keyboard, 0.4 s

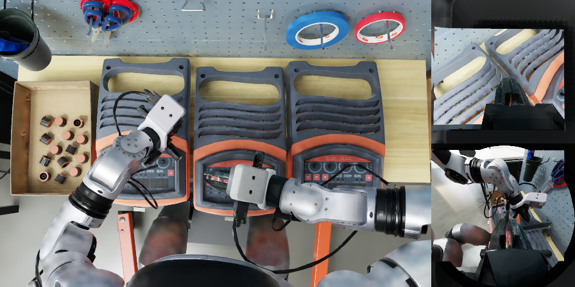R -21 605 5, -91 37 19, 21 1 98, 5. L -90 742 123, 43 78 46, 75 -2 -67, 0. Camera 855, -2 99 10, 100 2 0

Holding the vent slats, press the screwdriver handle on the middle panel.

R> d44 f1 s6 e1 j1 x5 L> d47 f1 s7 e5
